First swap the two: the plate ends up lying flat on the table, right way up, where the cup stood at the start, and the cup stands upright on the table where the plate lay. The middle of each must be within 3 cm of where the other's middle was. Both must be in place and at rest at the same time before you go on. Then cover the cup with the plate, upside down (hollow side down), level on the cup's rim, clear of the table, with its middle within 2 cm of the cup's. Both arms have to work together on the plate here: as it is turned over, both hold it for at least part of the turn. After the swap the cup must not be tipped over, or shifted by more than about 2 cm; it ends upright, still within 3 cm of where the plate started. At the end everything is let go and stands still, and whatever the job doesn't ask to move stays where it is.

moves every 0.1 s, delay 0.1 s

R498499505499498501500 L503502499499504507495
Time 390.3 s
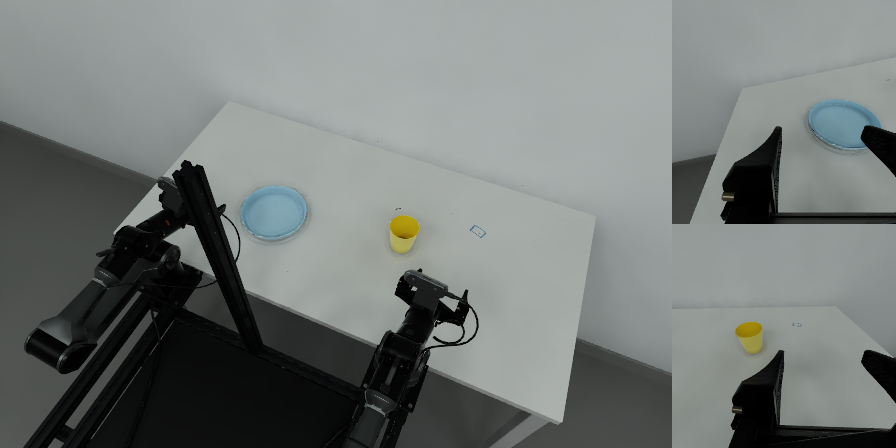C554 R558728376550533580586495449100 L417732438544536583585513449100

R495499509497495502500 L505504498499508514495
R493497514496493503500 L507505497498511519492
R492493516497492502500 L508503497499513520494
R493492518498492502500 L509504497499514520492
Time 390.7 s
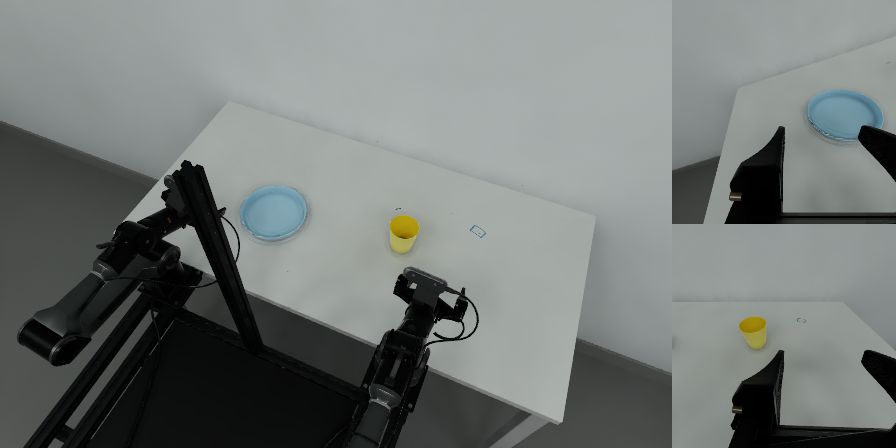C554 R556730378545539581588495454100 L419733437545543578578523442091

R493493519498493502500 L509504497499515521494
R493494520497493503500 L509505498499515520492
R492495520497493503500 L509505498499516520494
R492496521498493503500 L509505498499516519492
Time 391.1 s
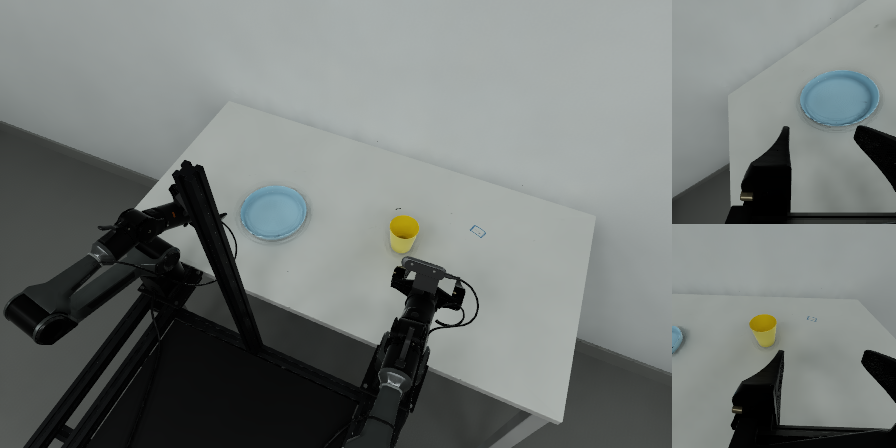C554 R554730383536545582592495461100 L421735436545555570561539430081

R492497522498493503500 L509505498499516519495
R492498522497493503500 L509505498499517519492
R491499523497493503500 L509506498499517519494
R491501524497493503500 L509507498499518518492
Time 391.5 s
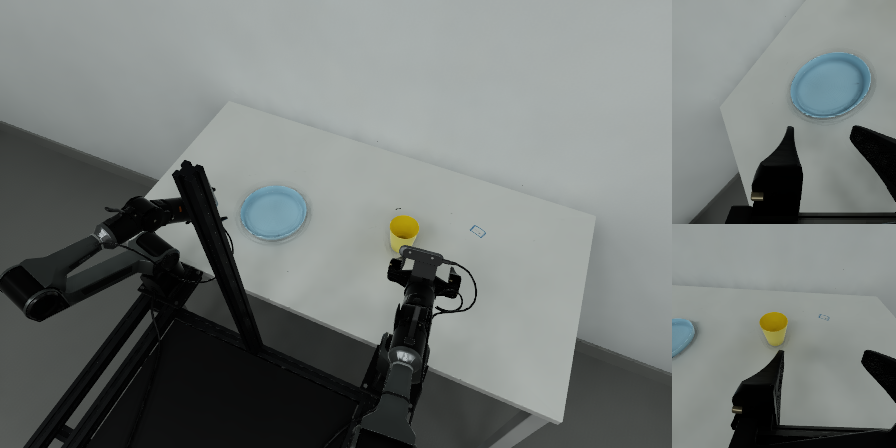C554 R551731389528551581595497469100 L424737436544565561538548421070

R491502524497493502500 L509508498499518518494
R491503524497493502500 L510508498499519517492
R490504524497493502500 L511508497498518516494
R490506524497494502500 L511508497498519516492
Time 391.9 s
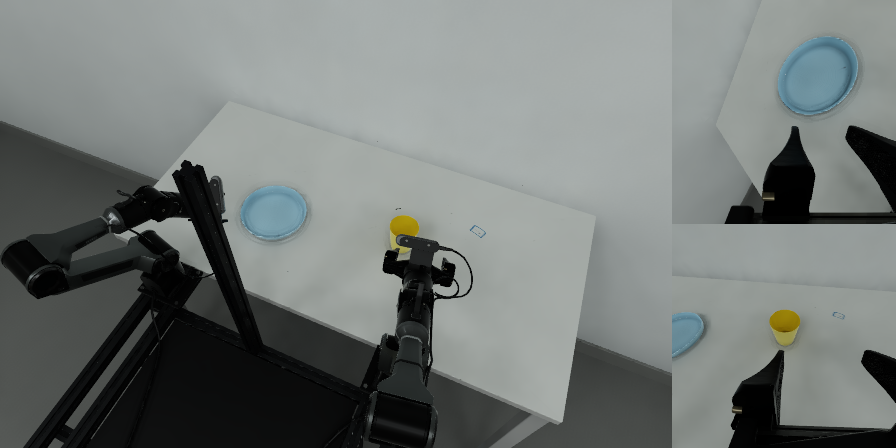C554 R548733396520557580597500476100 L427740436541575552511553416060

R490507524497494501500 L510508497498519516495
R490509524497494501500 L509509497498519516492
R490510523497494501500 L510510496498519516494
R490510522497495501500 L509511496499519515492
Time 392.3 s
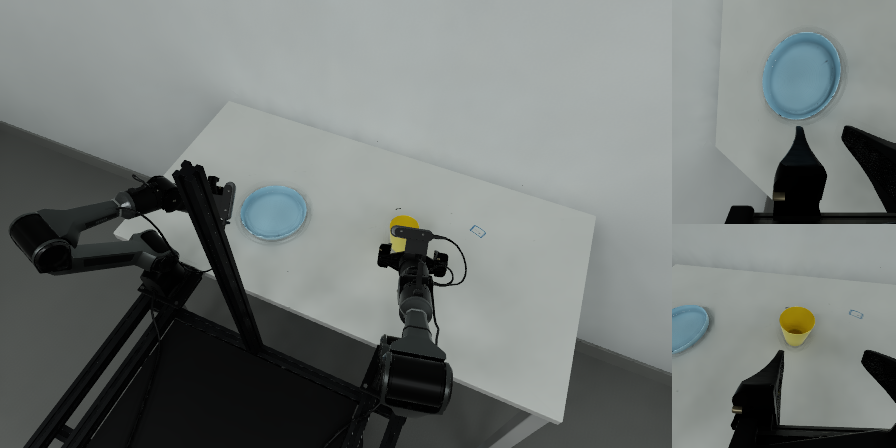C554 R544737402513562577598501482100 L430743435537583542484551415050

R491509519498496501500 L508510497499517513494
R493507516499496500500 L506508498499514510500
R496504511 L506508497498514510494
R498499508 L506508497498514510495
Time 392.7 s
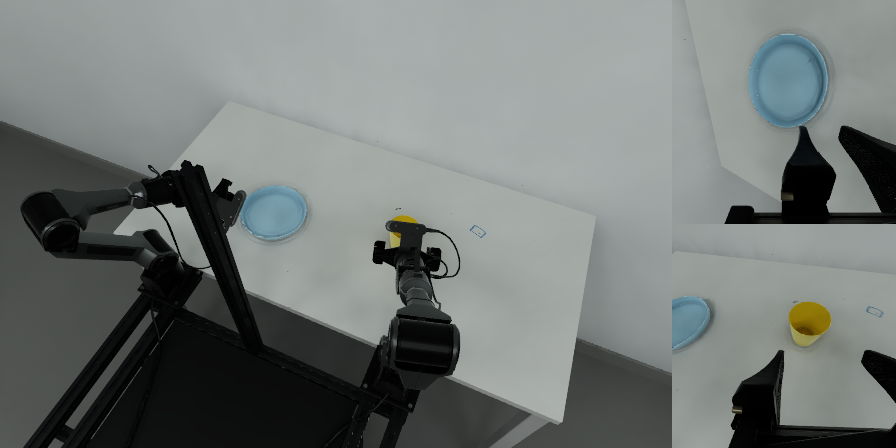C554 R541742407509567574599502486100 L433746435532588536462546420041

R499497506 L506508496498514510500
R499497505 L506507496498513509494
R499497505 L505507497498512509494
R499497505 L505508497498512508500
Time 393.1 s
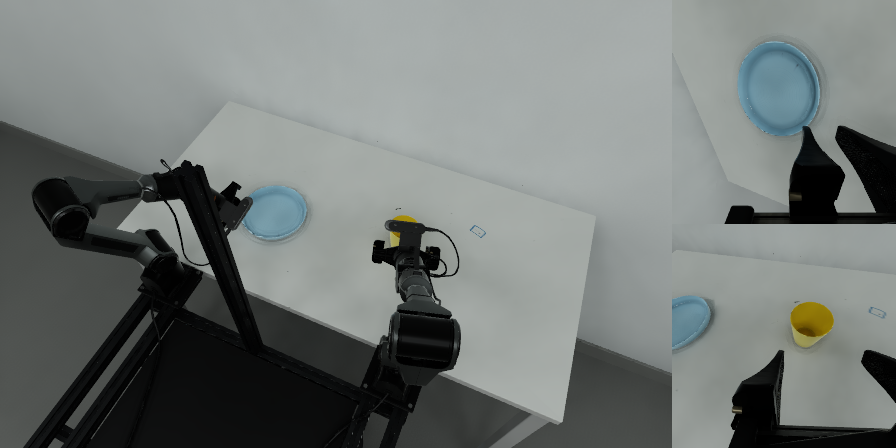C554 R541742407508567574599502487100 L435748434528591530447541426034

R500498504 L504507497499511507500
R500499502 L502504498499507505500
L501502499499504503500
hold
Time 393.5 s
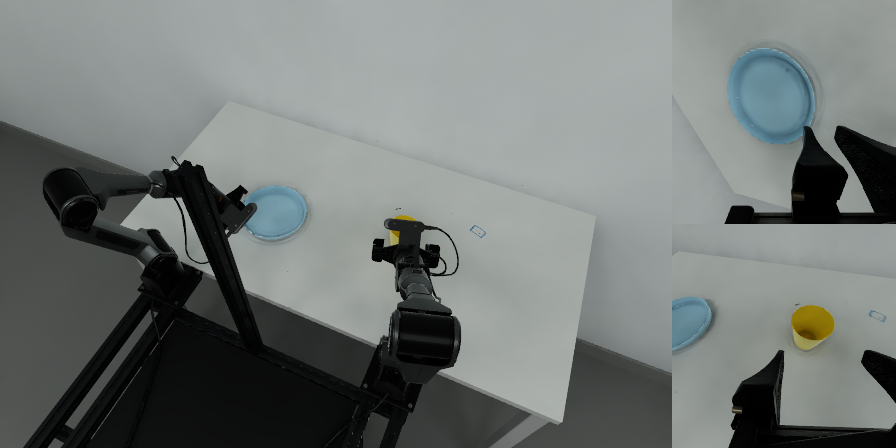C554 R541742408508566575599501488100 L436751433525593526437536431033

hold
hold
hold
hold
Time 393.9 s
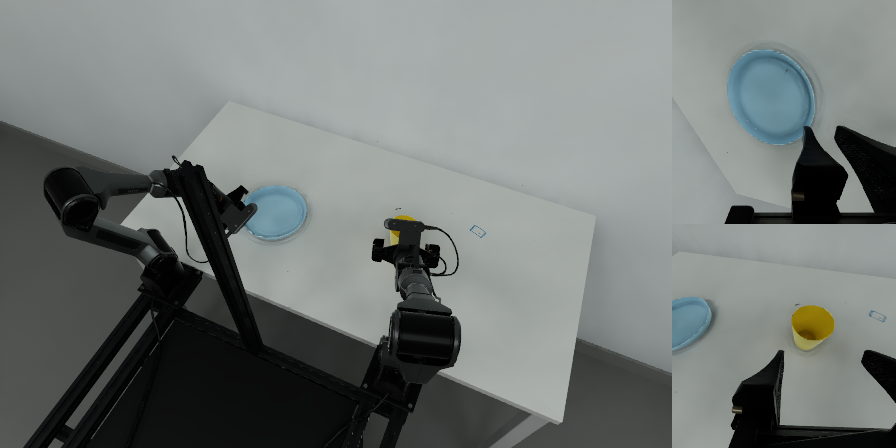C554 R541742408508566575599501488100 L436751433524594525436535432033

hold
hold
hold
hold
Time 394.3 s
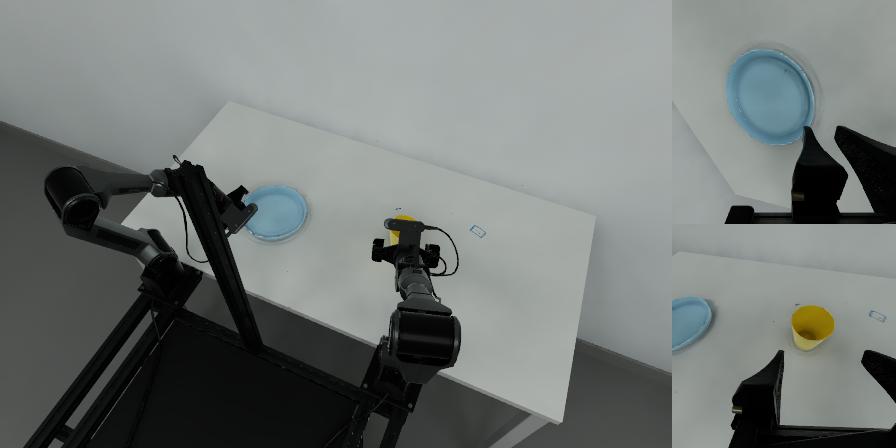C554 R541742408508566575599501488100 L436751433524594525436534432033

R501507513 L505512503
R503515526 L509524506
R503511523 L508520506
R503513522 L506519505
R503513522 L505516504
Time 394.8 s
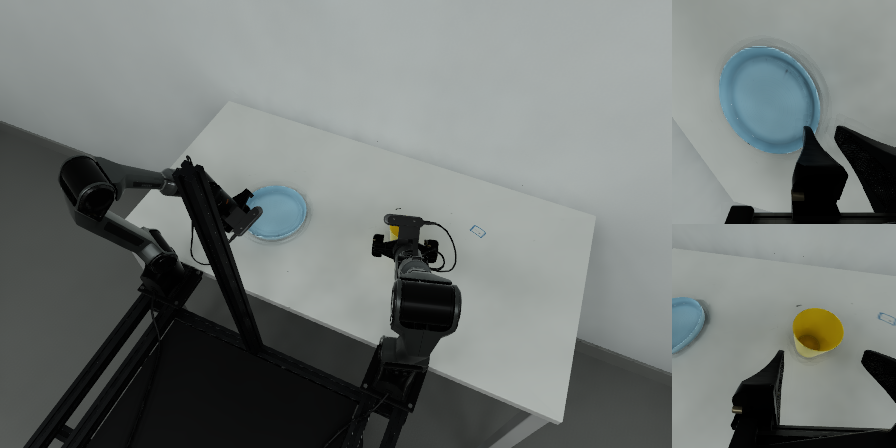C554 R541746415508566574599501488100 L438756435523594524435533432033

R503513520 L504515503
R502512518 L503512502501500499494
R502511514 L502510501501500499494
R502510512 L501509500
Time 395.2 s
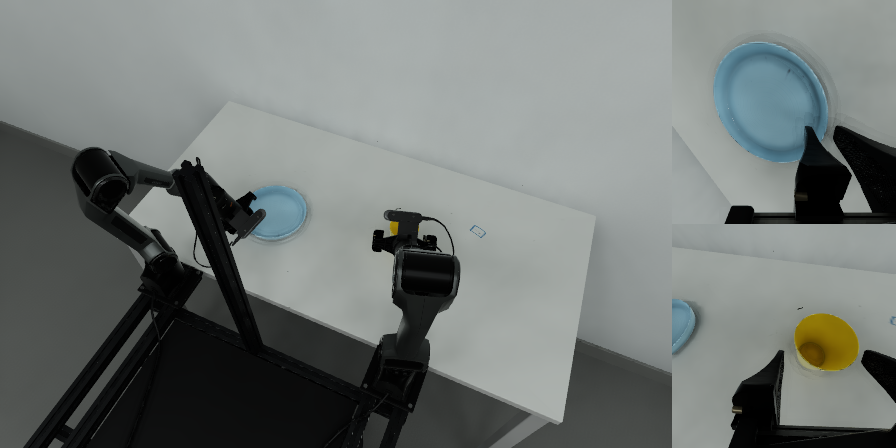C554 R542751421508566575599501488100 L439761436523594524435534432028

R502508510 L500508500
R501506508 L500506500
R501505506 L500505500
R501505506 L500505500
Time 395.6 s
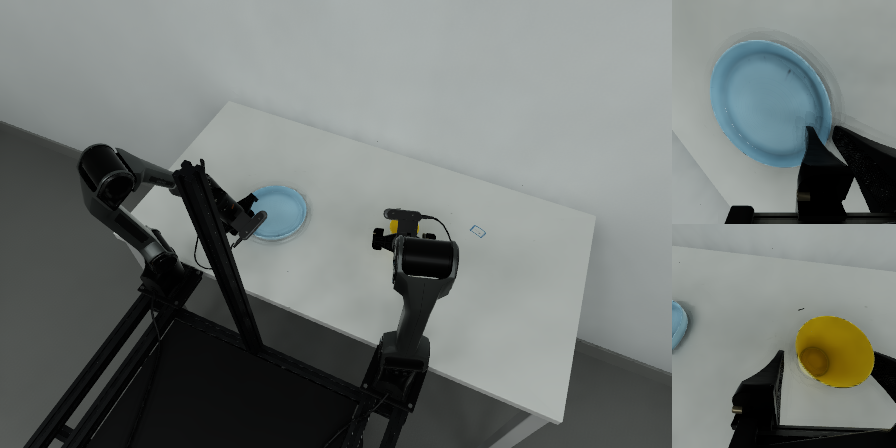C554 R542754424508566575599501488100 L440762437523594525435534432027

R501505506 L499506500
R502505507 L499506499
R501503505 L499504499
R501501502 L499503499
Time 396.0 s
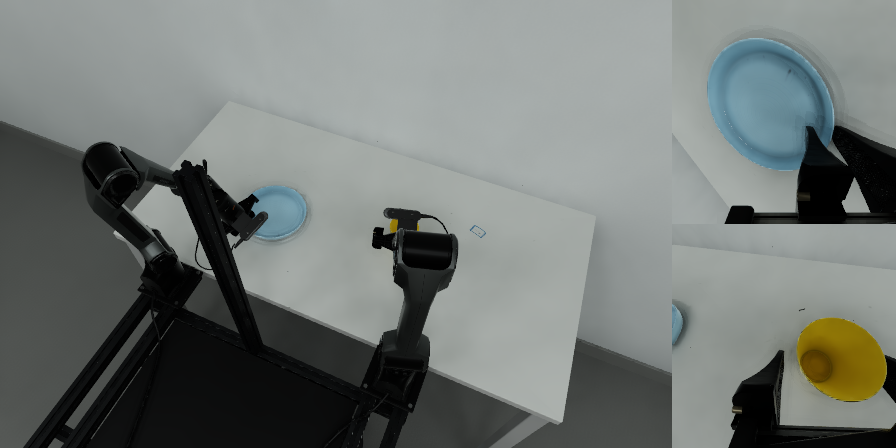C554 R543756426508566575599502488100 L440764437523594525435534432027

L499502499
R501500500500500500460 L499502499500499500473
R501500500500501500460 L498502498500499500473
R501500500500501500461 L499501499500499500489
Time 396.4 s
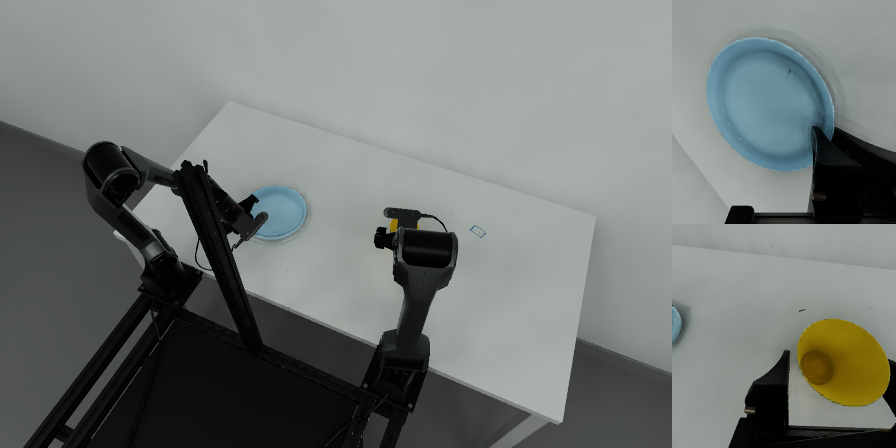C554 R543756427508566575599501488077 L440764437523594525435534432008

R501499499500500500478 L499501499
R500499499500500500478
R500500500500500500478
hold
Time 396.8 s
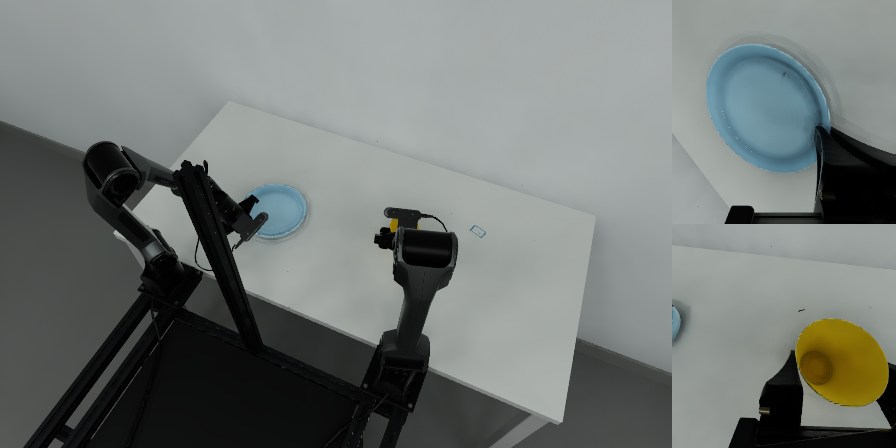C554 R543756427508566575599501487069 L440764437524594525436535432003

hold
hold
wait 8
R498487501 L498489502500499500498
R497475502500499500490 L496477504500498500498
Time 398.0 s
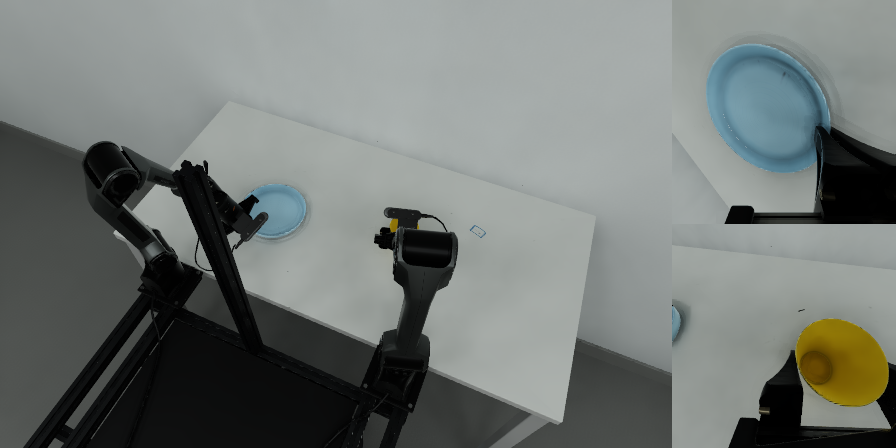C554 R543756427508566575599501487069 L440764437523594525436534432003

R484474508499495500490 L491469514500492500498
R471480513499491500490 L489465526502487498498
R470488512499491500490 L492469528503488496498
R468492512499490500490 L490470527504488496498
